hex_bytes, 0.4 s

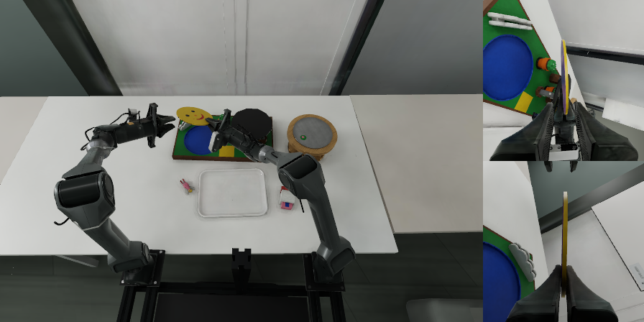R -123 744 627, -78 4 63, 27 -88 39, 4. L -249 691 579, 68 41 60, 25 -91 35, 24. Camera 907, 0 86 52, 100 0 0

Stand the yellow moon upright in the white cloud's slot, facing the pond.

7FD7F38237F484B7ABFFF81B7F1810800800800C0A
